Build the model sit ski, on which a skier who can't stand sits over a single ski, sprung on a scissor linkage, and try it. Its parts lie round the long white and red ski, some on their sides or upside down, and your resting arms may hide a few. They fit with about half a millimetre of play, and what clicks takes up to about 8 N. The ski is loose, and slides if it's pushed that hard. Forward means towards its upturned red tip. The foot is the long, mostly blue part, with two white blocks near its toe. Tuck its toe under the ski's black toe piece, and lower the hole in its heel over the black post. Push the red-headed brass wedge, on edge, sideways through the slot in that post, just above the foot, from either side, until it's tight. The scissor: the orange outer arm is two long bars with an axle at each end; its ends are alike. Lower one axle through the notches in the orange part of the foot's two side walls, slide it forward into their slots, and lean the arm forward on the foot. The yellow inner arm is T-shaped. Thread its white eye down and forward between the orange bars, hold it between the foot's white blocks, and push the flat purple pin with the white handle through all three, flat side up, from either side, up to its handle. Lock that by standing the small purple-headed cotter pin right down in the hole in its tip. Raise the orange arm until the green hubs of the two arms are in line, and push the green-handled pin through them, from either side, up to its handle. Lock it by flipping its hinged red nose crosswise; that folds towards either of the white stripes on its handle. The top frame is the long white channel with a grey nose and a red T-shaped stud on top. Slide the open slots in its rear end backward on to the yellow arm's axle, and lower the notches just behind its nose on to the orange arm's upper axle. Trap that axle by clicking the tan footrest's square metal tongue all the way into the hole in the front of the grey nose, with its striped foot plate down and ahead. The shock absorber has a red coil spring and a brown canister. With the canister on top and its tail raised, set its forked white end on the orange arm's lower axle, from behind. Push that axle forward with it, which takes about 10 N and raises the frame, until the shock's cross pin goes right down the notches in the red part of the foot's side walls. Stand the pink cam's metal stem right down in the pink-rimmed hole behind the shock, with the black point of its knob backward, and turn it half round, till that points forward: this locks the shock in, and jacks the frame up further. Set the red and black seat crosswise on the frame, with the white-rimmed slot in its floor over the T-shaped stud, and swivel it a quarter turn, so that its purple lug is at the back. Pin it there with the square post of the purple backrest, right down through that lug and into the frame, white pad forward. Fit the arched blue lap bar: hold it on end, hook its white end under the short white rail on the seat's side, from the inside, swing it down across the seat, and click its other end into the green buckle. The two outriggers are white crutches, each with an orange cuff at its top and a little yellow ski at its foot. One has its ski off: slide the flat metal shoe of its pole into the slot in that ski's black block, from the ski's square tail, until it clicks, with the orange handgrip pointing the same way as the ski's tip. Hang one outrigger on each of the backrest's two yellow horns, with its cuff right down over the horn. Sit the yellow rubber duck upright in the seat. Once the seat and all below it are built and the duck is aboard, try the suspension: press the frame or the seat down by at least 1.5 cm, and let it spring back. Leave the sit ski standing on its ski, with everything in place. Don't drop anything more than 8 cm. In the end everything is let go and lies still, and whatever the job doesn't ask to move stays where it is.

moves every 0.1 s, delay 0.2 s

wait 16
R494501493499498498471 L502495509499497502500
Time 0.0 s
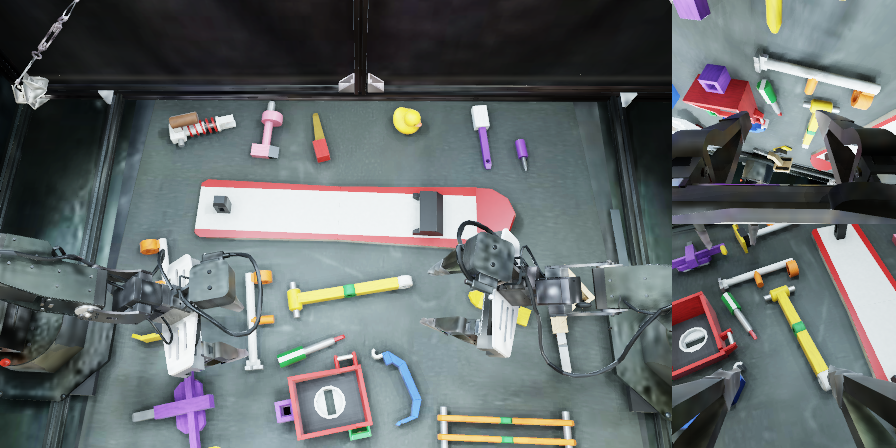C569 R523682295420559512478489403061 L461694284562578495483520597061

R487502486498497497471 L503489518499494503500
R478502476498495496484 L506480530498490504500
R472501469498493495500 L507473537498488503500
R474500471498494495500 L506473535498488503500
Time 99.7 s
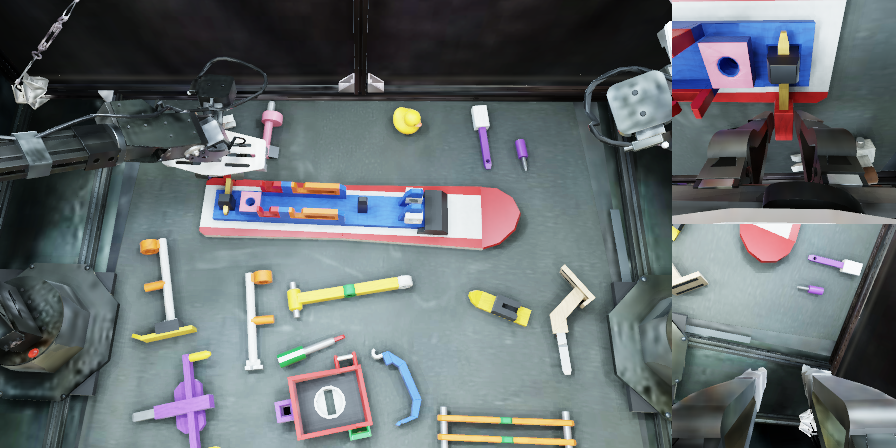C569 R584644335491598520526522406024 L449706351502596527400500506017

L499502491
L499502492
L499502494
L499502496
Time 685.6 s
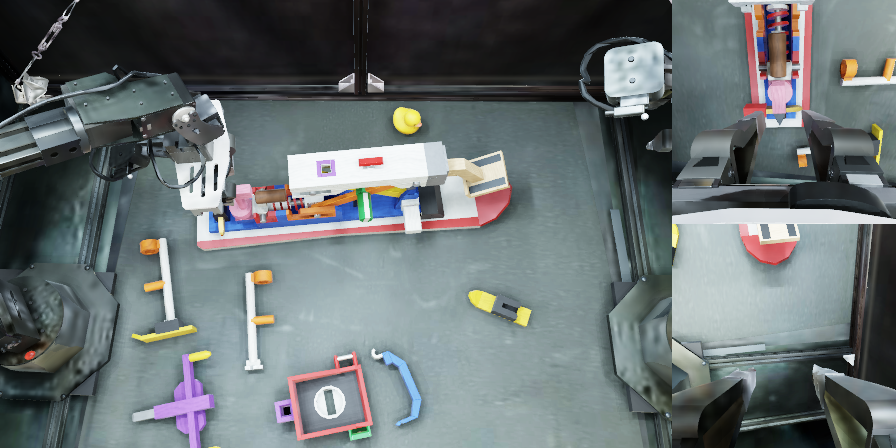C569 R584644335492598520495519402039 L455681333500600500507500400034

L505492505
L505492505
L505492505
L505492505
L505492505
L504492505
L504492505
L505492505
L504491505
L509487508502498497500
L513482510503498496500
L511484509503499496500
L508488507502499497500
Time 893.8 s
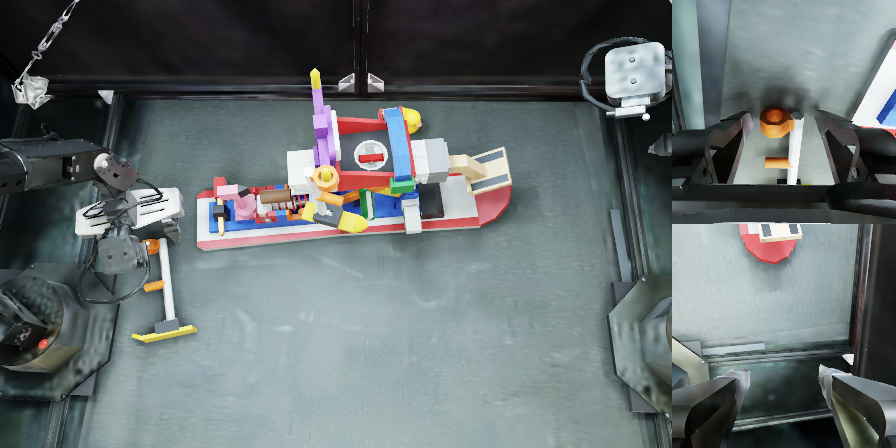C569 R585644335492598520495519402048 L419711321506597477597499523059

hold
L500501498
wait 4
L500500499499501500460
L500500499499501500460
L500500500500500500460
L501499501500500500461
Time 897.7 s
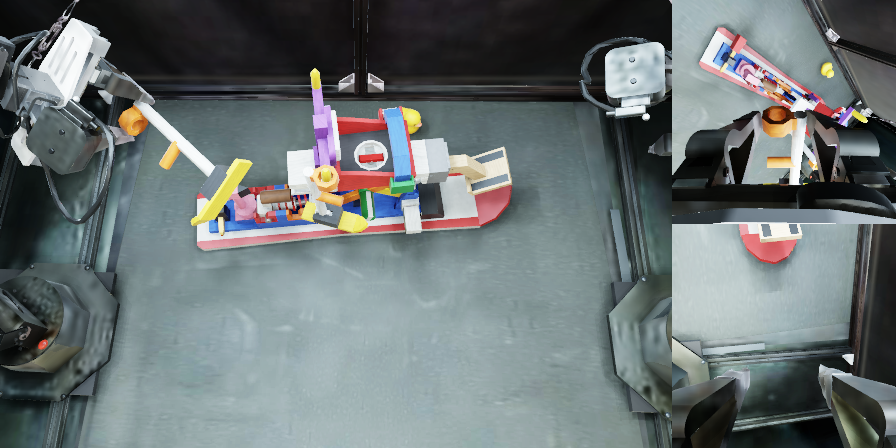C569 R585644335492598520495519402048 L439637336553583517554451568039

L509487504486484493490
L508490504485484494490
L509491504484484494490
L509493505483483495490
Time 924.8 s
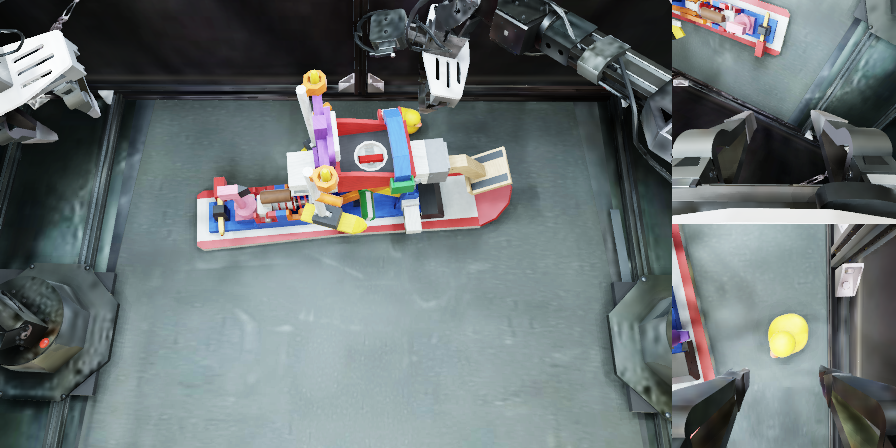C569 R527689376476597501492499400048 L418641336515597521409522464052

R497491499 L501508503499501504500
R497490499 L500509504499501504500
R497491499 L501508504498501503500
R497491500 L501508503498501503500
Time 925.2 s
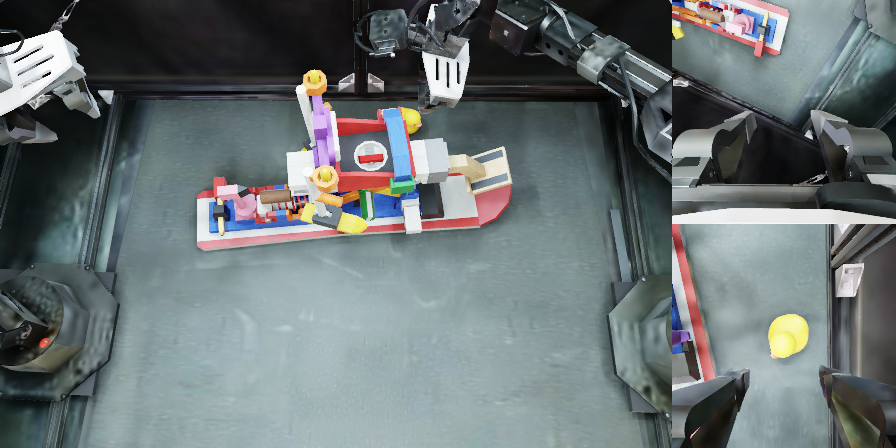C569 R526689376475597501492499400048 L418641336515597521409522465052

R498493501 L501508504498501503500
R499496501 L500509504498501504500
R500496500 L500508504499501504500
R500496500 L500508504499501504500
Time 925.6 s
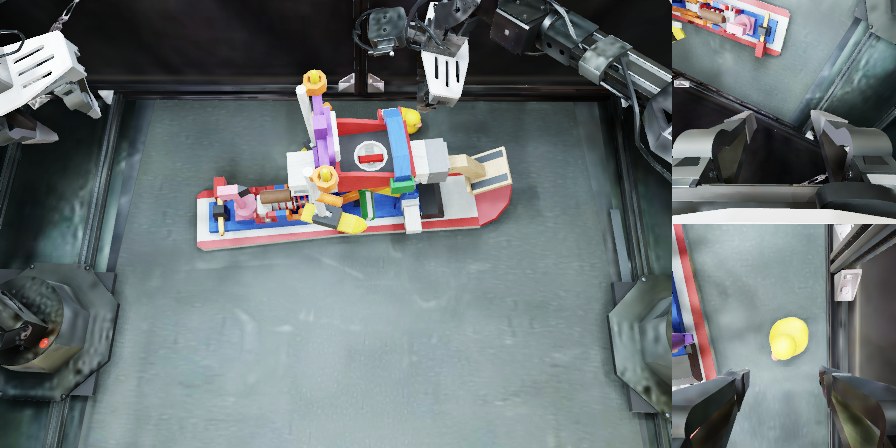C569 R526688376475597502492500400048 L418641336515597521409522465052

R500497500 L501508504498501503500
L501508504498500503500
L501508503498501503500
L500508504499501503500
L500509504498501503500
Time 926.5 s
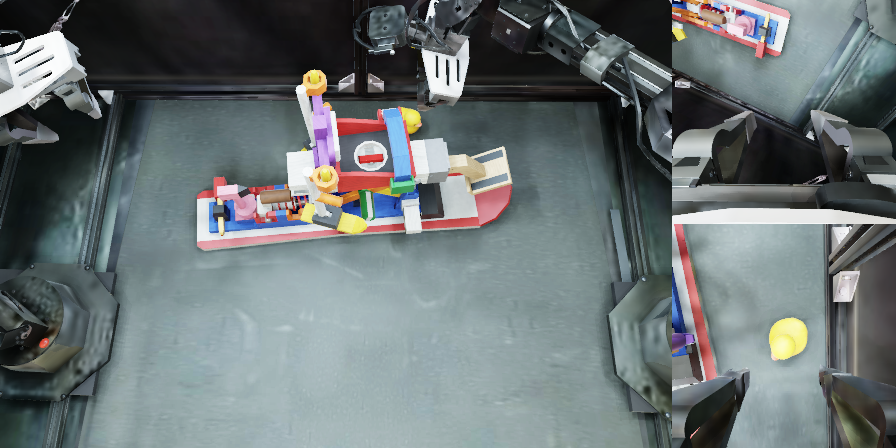C569 R526687376474597502492500400048 L418641336515597521409522465052

L500509504498501503500
L501508504498501503500
L501508504499501503500
L500508504499500504500
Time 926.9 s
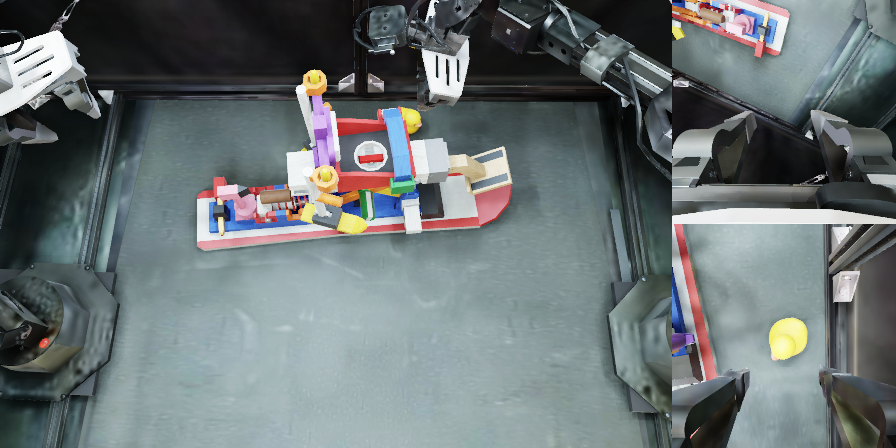C569 R526687376474597502492500400048 L418641336515597521409522465052

L500508504499501504500
L501509503498501504500
L500508503498501503500
L500508503498501503500
R499505501 L501508503498501503500
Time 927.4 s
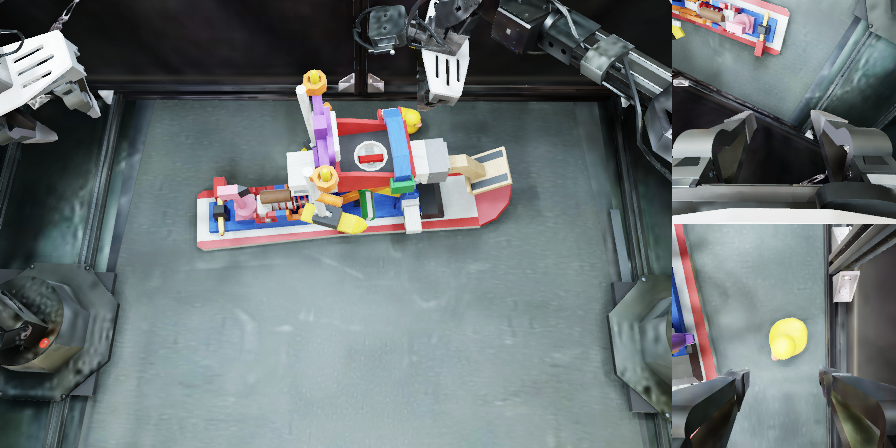C569 R526687376474597502492500400048 L418641336515597521409522465052

R498509500 L501508504498501503500
R496521500 L501508504498501504500
R495532499499501499500 L500508504499501504500
R497531498 L500508504499501503500
R498532497 L501508504499501503500
R500532497 L501508504498501503500
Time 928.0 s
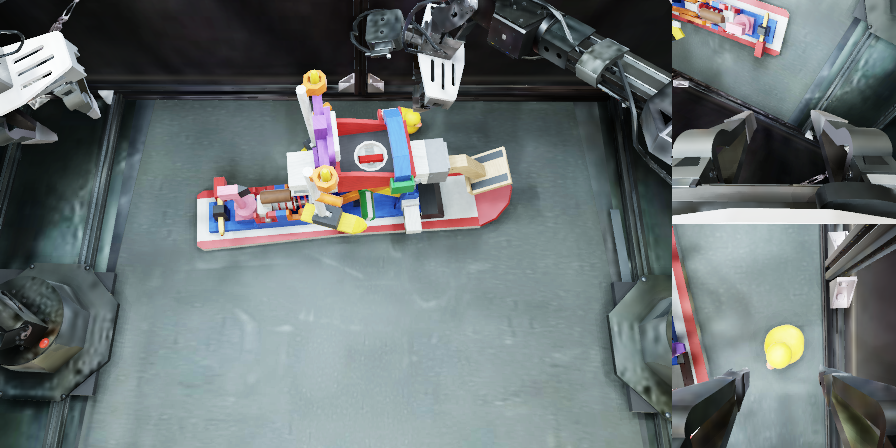C569 R524691377473596504491502400048 L418641336515597521409522465052

R501534497 L501509503498501503500
R501527497 L501509503498501504500
R502524497 L500508504499501504500
R503523497 L500509504498501504500
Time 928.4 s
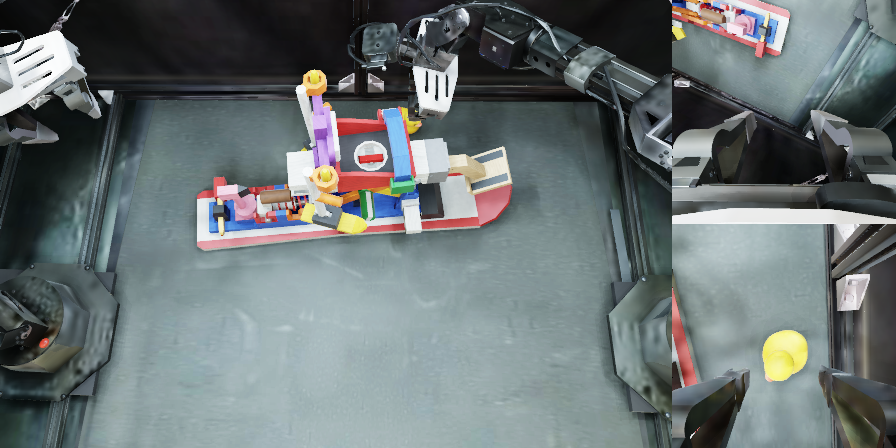C569 R523697377473596504490502400048 L418641336515597521409522465052

R502524496 L500509504498501503500
R502521496 L501508503498501503500
R503520497 L501508503499501503500
R503520496 L500508504499501504500
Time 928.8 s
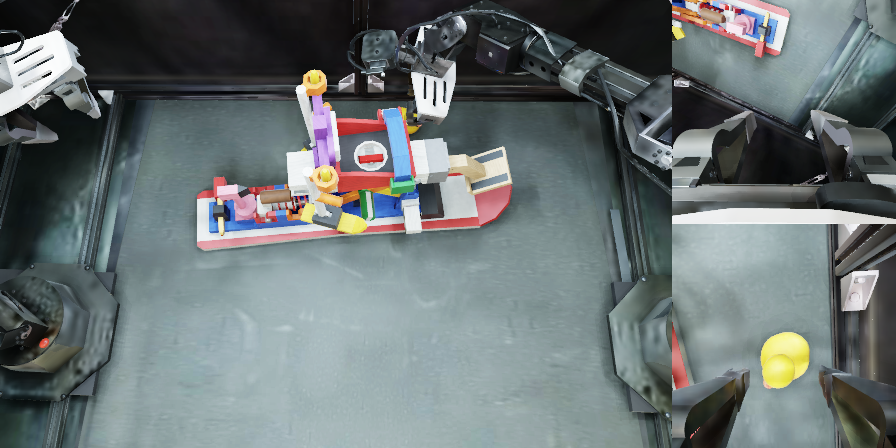C569 R523700377473596504490502400048 L418641336515597521409522465052

R503519496 L500508504499501504500
R503518496 L501508504498501503500
R503518496 L501509503498501503500
R503517496 L500509503498501504500
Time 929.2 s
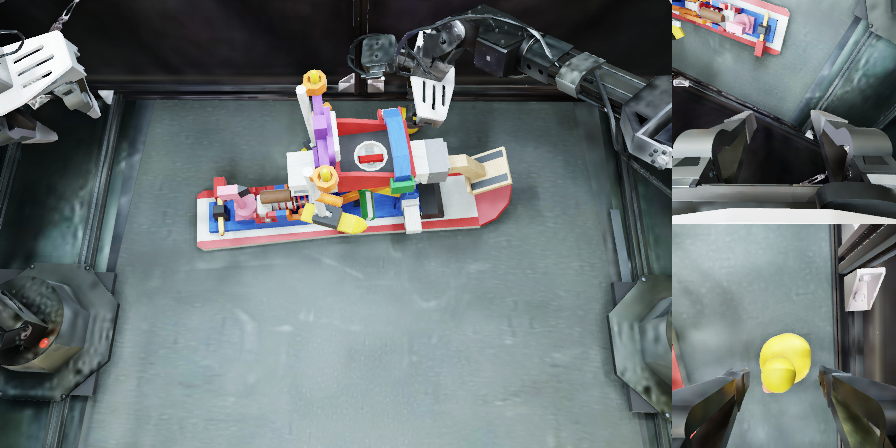C569 R523702377473596504490502400048 L418641336515597521409522465052

R503515496 L500508504499501504500
R503513496 L500509504498501504500
R503514496 L501508504498501503500
R502509497 L501508503498501503500
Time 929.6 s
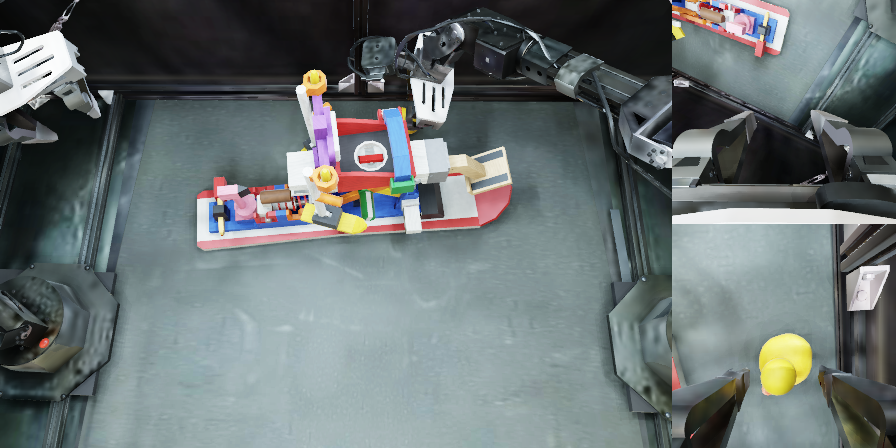C569 R523704377473596504490501400048 L418641336515597521409522465052

R501506498 L501508504498501503500
R501504499 L501508504498501503500
R501504499 L500509504498501504500
R501505499 L500508504499500504500
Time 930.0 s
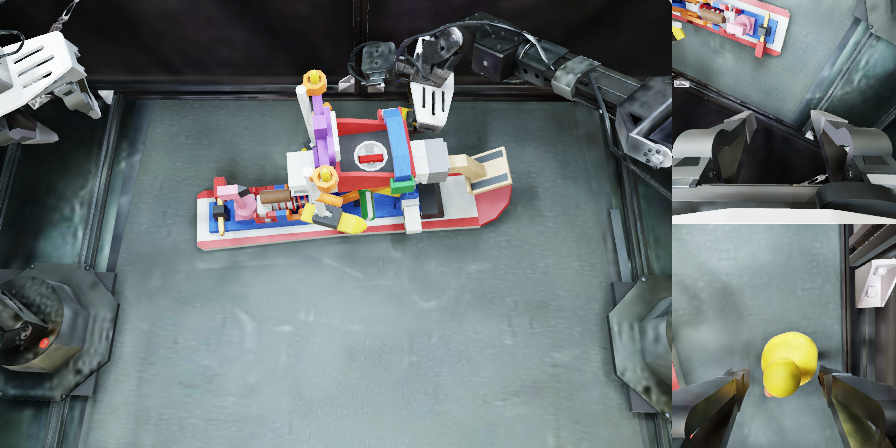C569 R523705376474597503491501400048 L418641336515597521409522465052

R501504499 L500508504499501504500
R501503500 L500509504498501504500
R500502499 L501509503498501503500
L501508504498501503500
L501508503498501503500
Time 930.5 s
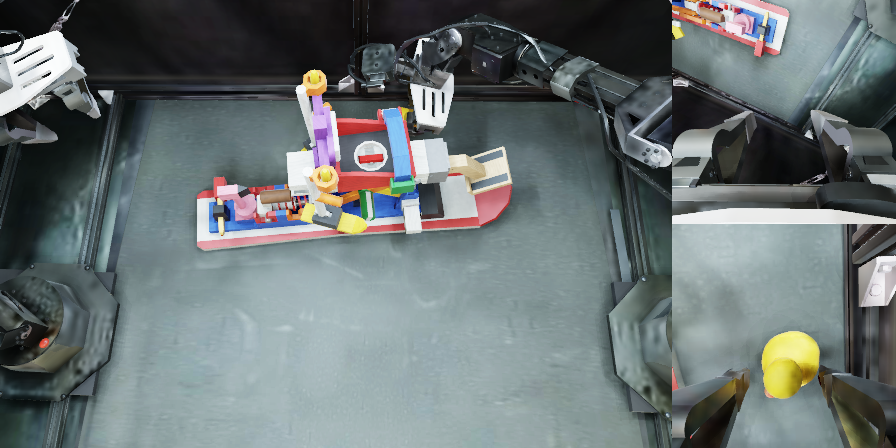C569 R524706376474597502491500400048 L418641336515597521409522465052

R501500500500501500467 L501508504498501504500
R501500500500501500467 L500508504499501504500
R500500500500500500479 L500508504499501503500
R500499501501500500495 L501508504498501503500
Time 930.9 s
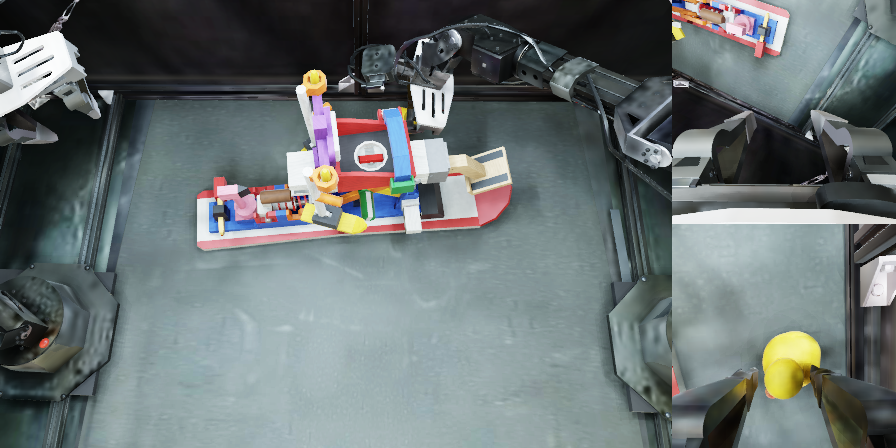C569 R524707376475597502491500400020 L418642336515597521409522464052

R501500500500501500495 L501508504498501503500
R500500500500501500495 L501508504499501503500
R501500501500500500505 L500508504499501504500
L500508504498501504500
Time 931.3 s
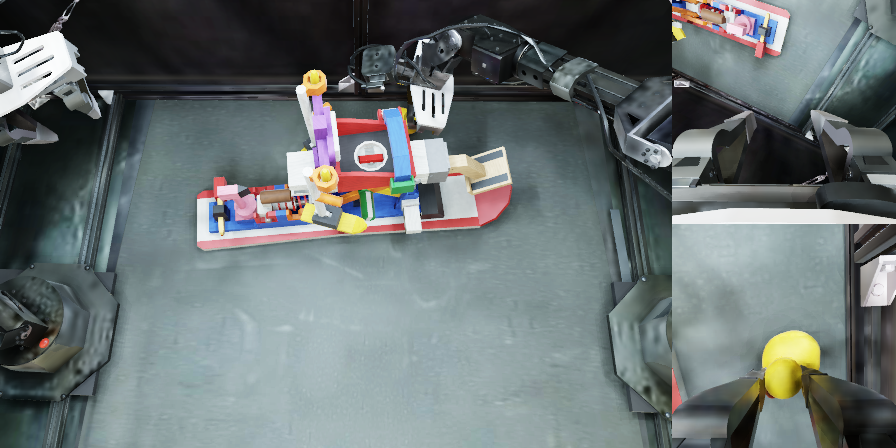C569 R524707376475597502491500400020 L418641336515597521409522465052

L500508504498501504500
L501508504498501503500
L501508504498501503500
L501508505499501503500
L501508505499501503500
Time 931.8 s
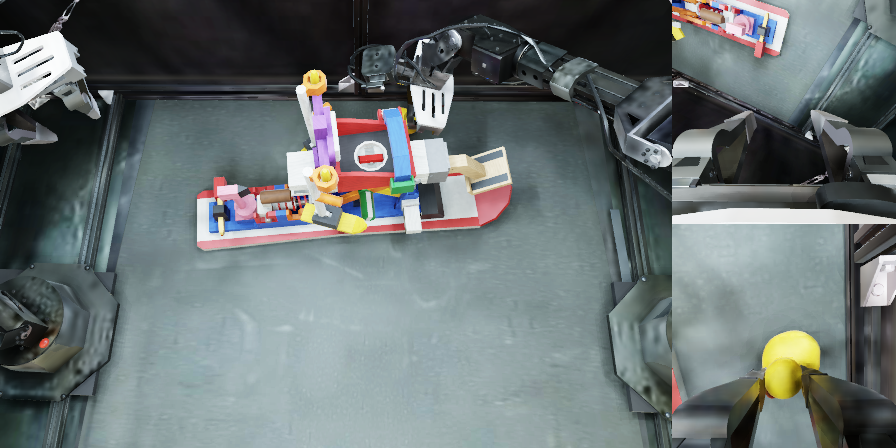C569 R524707376474597502491500400020 L418641336515597521409522465052

L501509505499501504500
L500508504499501504500
L500508504498501504500
L501508504498501503500
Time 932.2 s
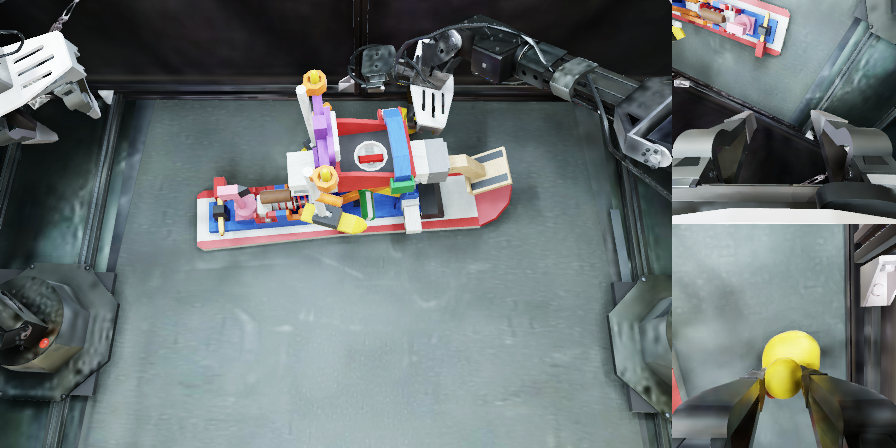C569 R523707376474597502491500400020 L418641336515597521409522465052

L501508504498501503500
L501508504499501503500
L501508504499501503500
L501508504498501503500
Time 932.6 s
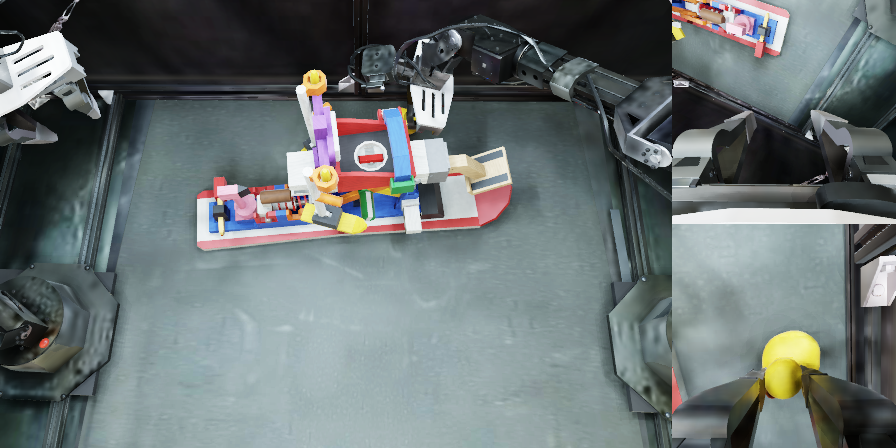C569 R523707376474597502491500400020 L418641336515597521409522465052

L500508504498501504500
L500508504499501504500
L500508504499501504500
L501508504499501503500
L501508504499501503500
L501508504498501503500
R500494500 L501508503498501503500
R501487500 L501509503498501504500
R502479500 L500508504499501504500
R502469502 L501508504498501504500
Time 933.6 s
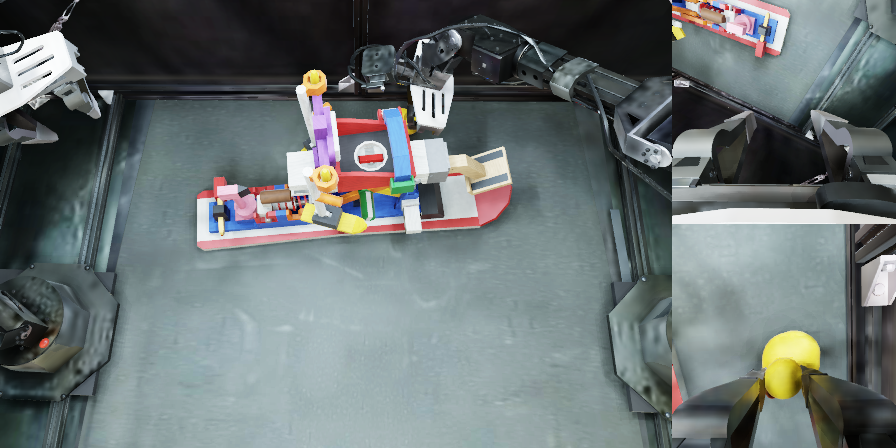C569 R524707375475597501491499400020 L418641336515597521409522465052

R502459504502501502500 L501508504498501503500
R503454505503502502500 L501508504498501503500
R503465506503502502500 L501508504498501503500
R501477506502502502500 L501508504499501503500
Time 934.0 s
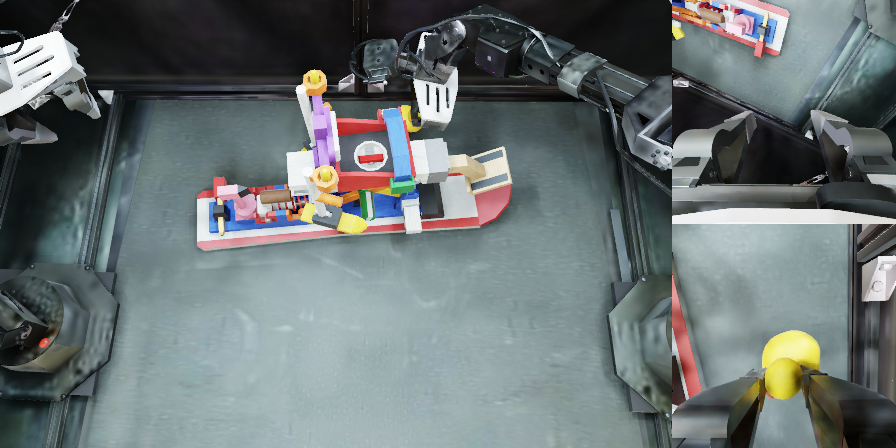C569 R525699374476597500492498400020 L418641336515597521409522465052

R500486506502501502500 L501508504499501504500
R499488505502501502500 L500509504498501504500
R499488505502501502500 L500508504498501503500
R499488505502501502500 L501508504498501503500
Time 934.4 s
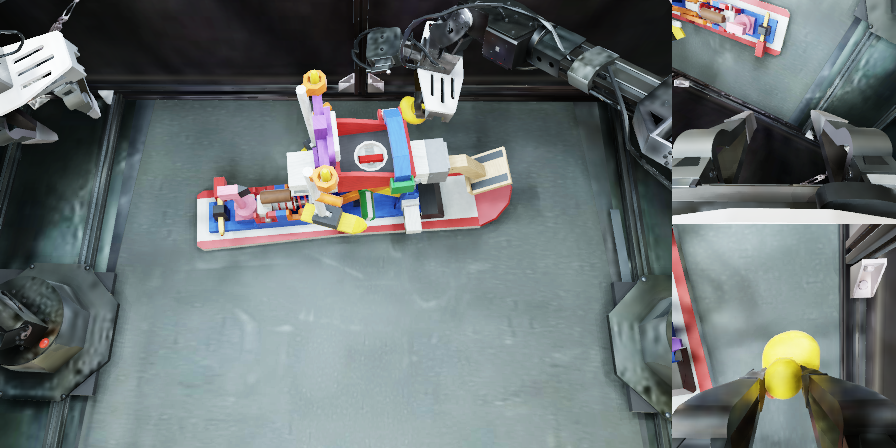C569 R526696374476597501492499400020 L418641336515597521409522465052

R499488505502501502500 L501508504499501503500
R499488505502501502500 L500509504498501504500
R499488505502501502500 L500508504498501504500
R499488505502501502500 L500509504498501504500
R498488505502501502500 L501508505499501503500
R498488505502501502500 L501508505499501503500
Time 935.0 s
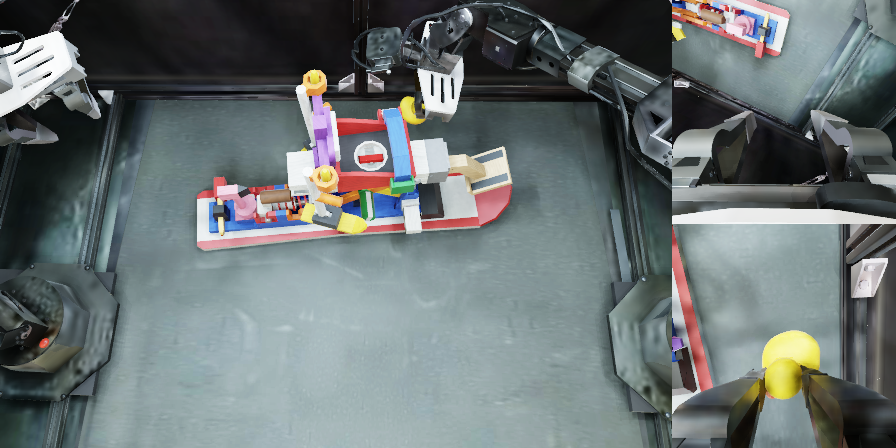C569 R526696374476597500492499400020 L418641336515597521409522465052

R499490506502501502500 L500508504499501504500
R498489505502501502500 L500508504498501504500
R499489505502501502500 L500508504498501504500
R499490505502501502500 L501508504498501503500
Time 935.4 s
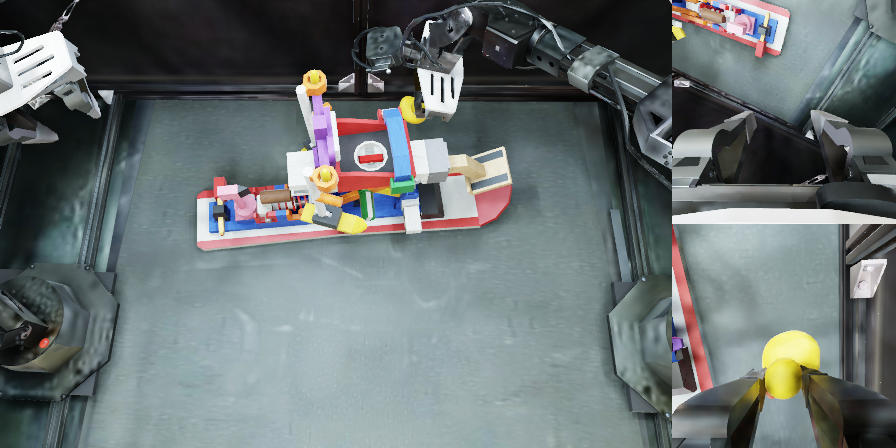C569 R526696374476597501492499400020 L418641336515597521409522465052

R499491505502501502500 L501508504498501503500
R499489505502502502500 L501508504499501503500
R499490504502502502500 L500508505499500504500
R499489505502501502500 L501508505498501504500
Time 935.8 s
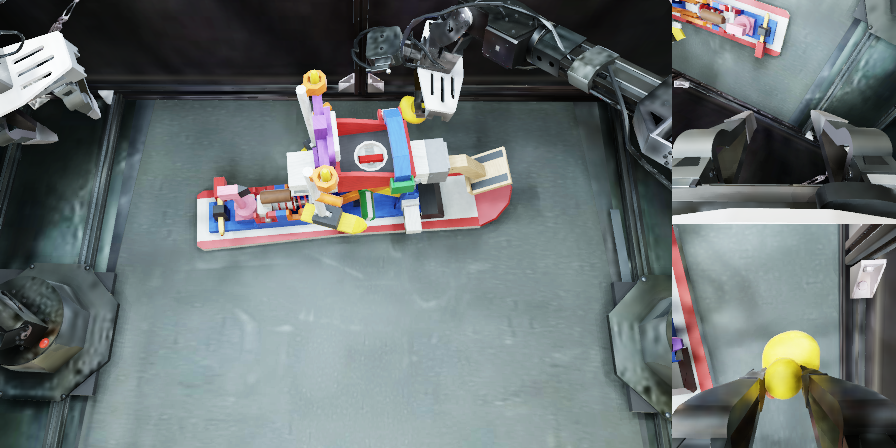C569 R525696374476597501492499400020 L418641336515597521409522465052

R500491504 L501508504499501503500
R500491504 L501508504498501503500
R499490504502501502500 L501508504498501503500
R499490504502501502500 L500508504499501503500
R500490504 L500508504499501503500
R500489505502501502500 L500508504498501504500
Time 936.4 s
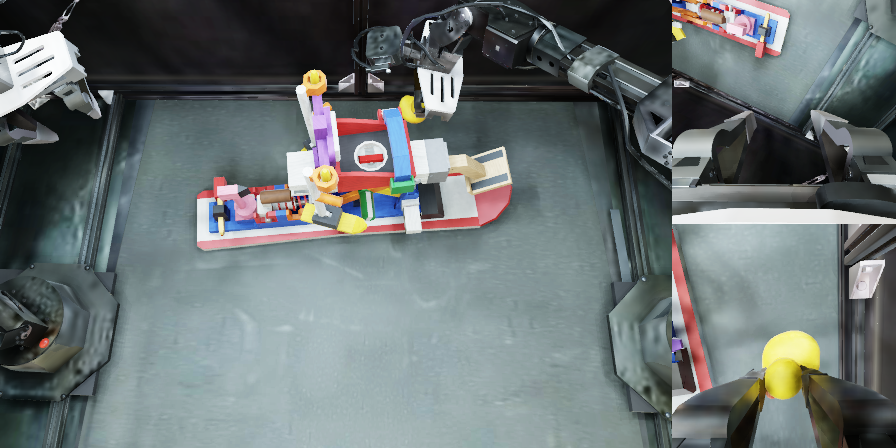C569 R525695374476597501492499400020 L418642336515597521409522465052

R500488503 L500508504499501504500
R500486503 L500508504499501503500
R503474499 L501508504499501503500
R505463494 L500508504498501504500
R511449487 L500508503498501504500
R514439481501500502500 L500508504498501504500
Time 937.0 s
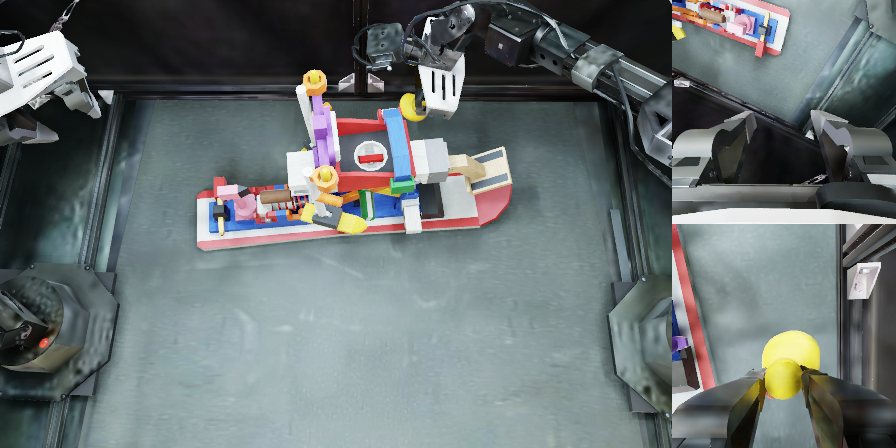C569 R526690374475597502492500400020 L418642336515597521409522465052

R517436475 L501508504499501503500
R518436472500500501500 L501508504499501503500
R515439465500498500500 L501508504499501503500
R511444459500496500500 L500508504498501503500
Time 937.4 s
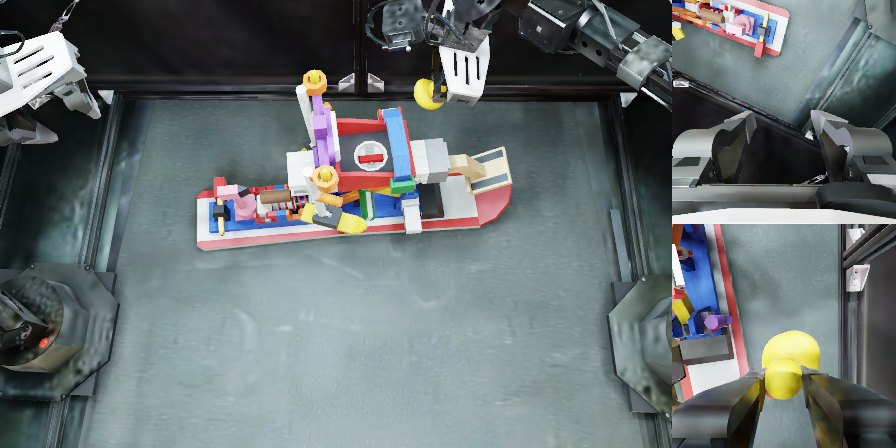C569 R531670366474597502493500400020 L418642336515597521409522465052

R499448452501493501500 L500508504498501504500
R491453446501491501500 L500508504498501504500
R484463452501491500500 L500508504498501504500
R480469460501492501500 L500508504499501503500
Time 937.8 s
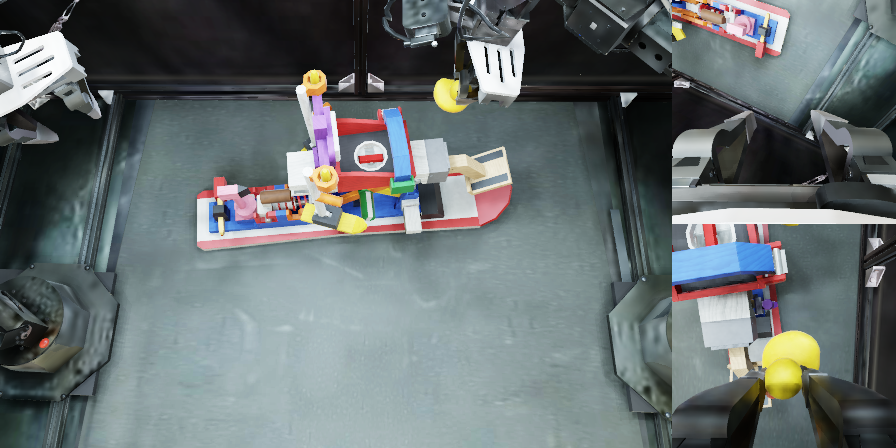C569 R533654351475597499500499400020 L418642336515597521409522465052

R478474467501493501500 L501508505499501503500
R485481478501495501500 L501508505499501503500
R478481486501496501500 L500508504498501504500
R470480494501497501500 L500508504498501504500
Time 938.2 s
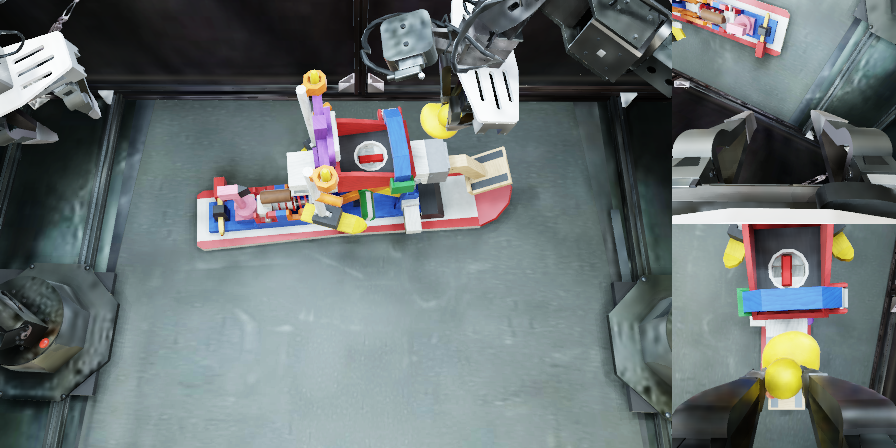C569 R526646338476597497510499401020 L418641336515597521409522465052

R463480495501496501500 L500508504498501504500
R473488495500497500500 L501508505499501503500
R472496501 L501508505499501503500
R470500507 L501508505499501503500
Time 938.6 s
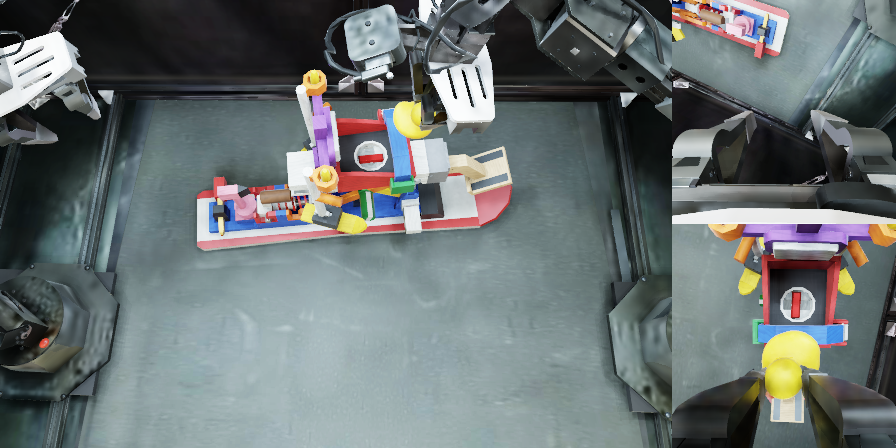C569 R517639336475597497515500401020 L418642336515597521409522465052

R468502507500499500500 L500508504498501504500
R479501503 L500508504498501504500
R487506500 L500507503499501503500
R492511500 L500506502
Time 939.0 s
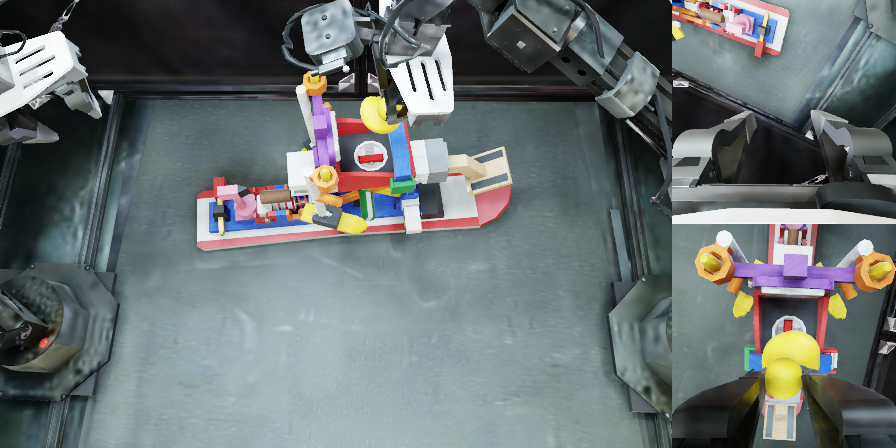C569 R508640339476597496516500401020 L418642336514597520409521465052

R493513500 L501505502
R494512499 L501505502
R496510497 L501505502
R498508497 L501505502
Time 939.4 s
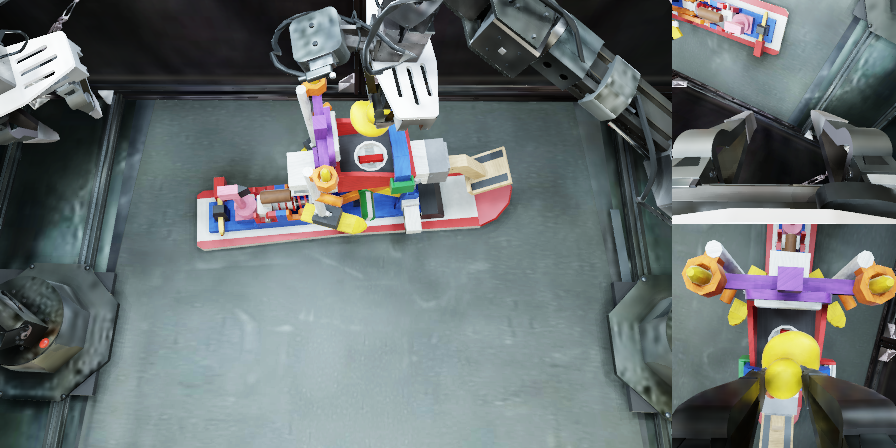C569 R506643339475597496515500401020 L418642337514597520409521465052

R498507497 L500506502
R499503497 L501505502
R499502497 L501505502
R499500496 L501505502
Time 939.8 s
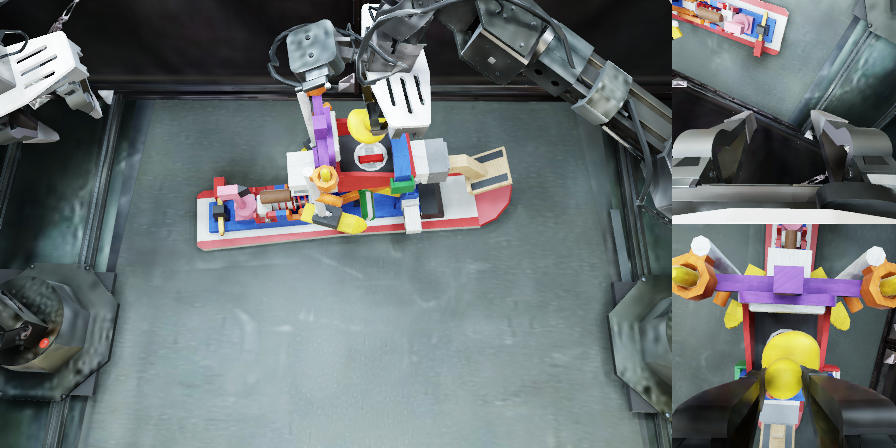C569 R505648339476597496515499401020 L418642337514597521409521465052

R499498496 L500505502
R499496496 L500505502
R500494497 L500506502
R500494497 L500505502
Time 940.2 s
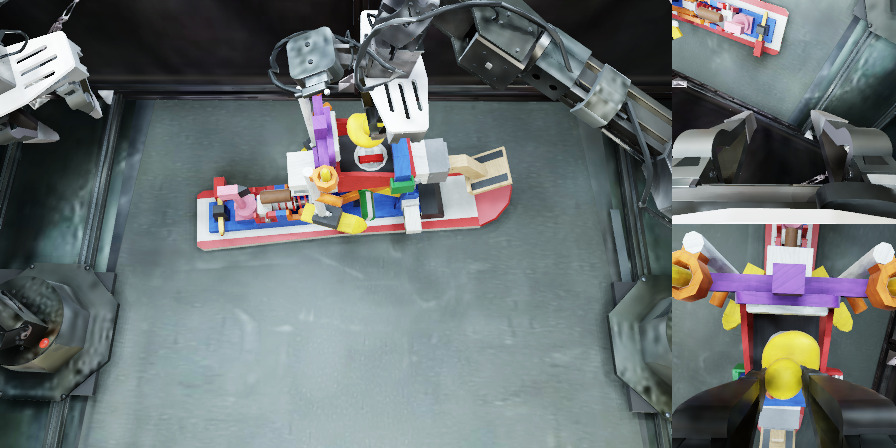C569 R505650339476597496515499401020 L418642337514597521409521465052

R500493497 L501505502
R500493497 L501505502
R500494498 L501506502
R500494497 L501505502
R500494498 L501505502
R500495497 L501505502
R500496498 L500505502
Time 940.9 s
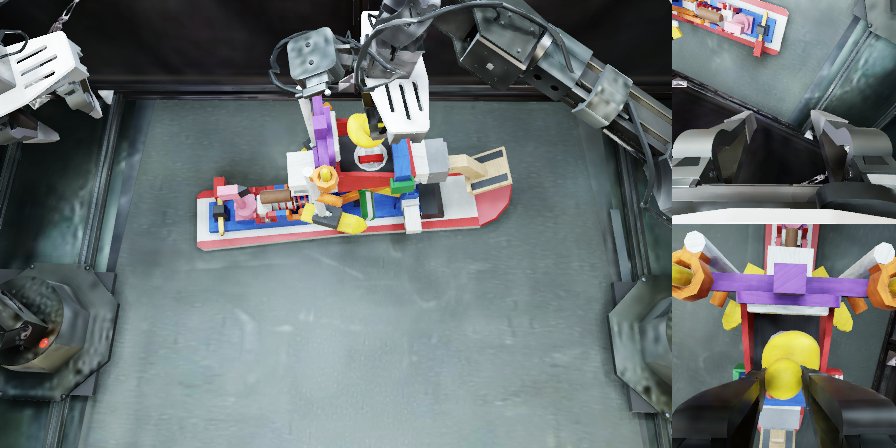C569 R505649339476597496515500401020 L418642337514597521409521465052

R499495498 L501505502
R500495498 L500505502
R500496498 L501505502
R499496498 L501505502
R499495498 L501504501
R500496498 L500504501
R499495498 L501504501
R499495498 L500504501
R500501497 L500505502
R499507497501499500500 L500504501
R499511497501499499500 L500504501
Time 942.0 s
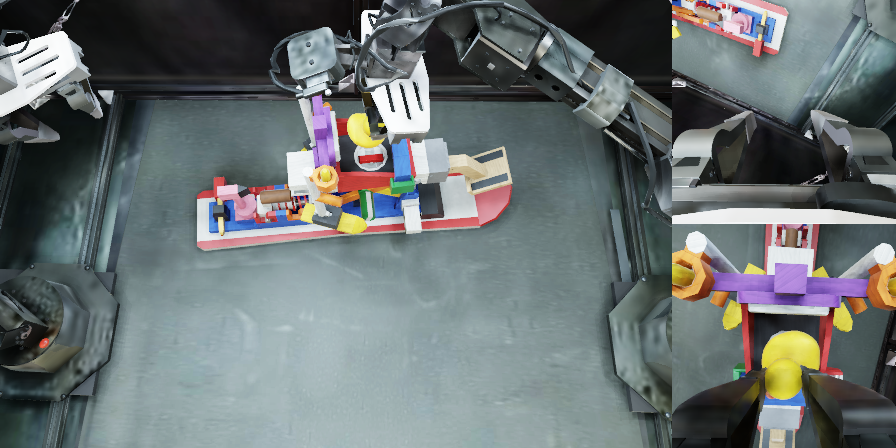C569 R505650339476597496515500401020 L418642337514597521409520465052

R499512497 L500505502
R499512497501499499500 L500504502
R500511498501499498500 L500504502
R500508498 L501504502
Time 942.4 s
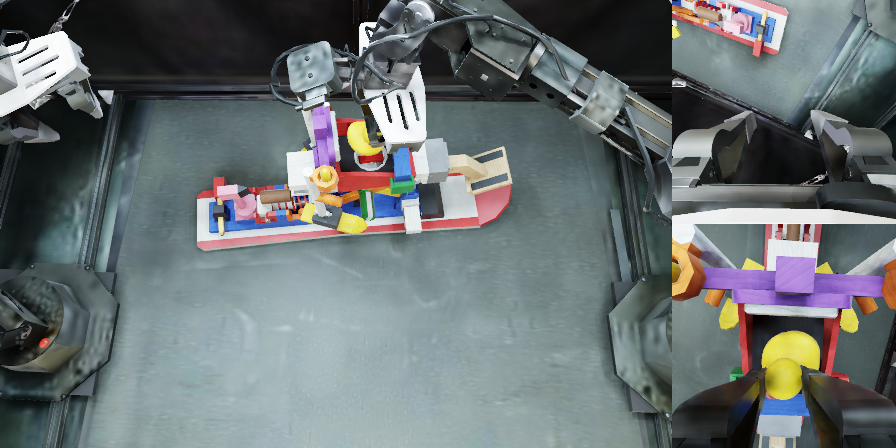C569 R505655339478597496515500401020 L418642337514597521409520465052

R499507497 L500505501
R499507498 L501504501
R499507498 L500504501
R499506498 L500504501
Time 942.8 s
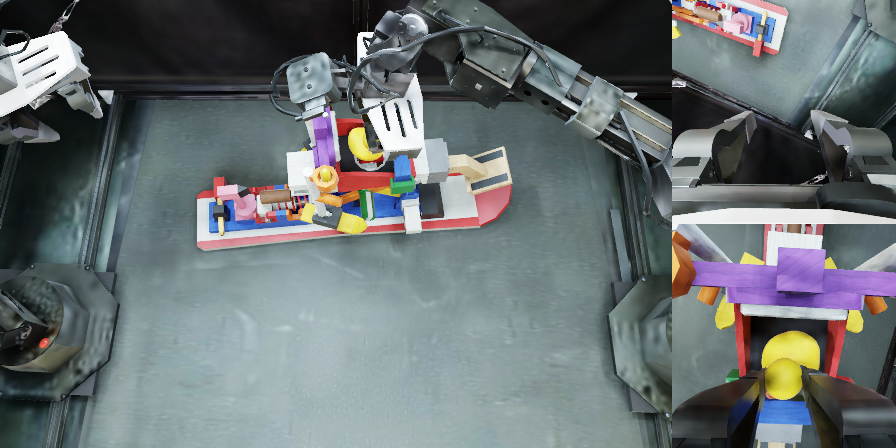C569 R505658339479598497516500401020 L418642337514597520409520465052

R499505498 L500504501
R499504498 L500504501
R499504498 L500504502
R499504498 L501504502
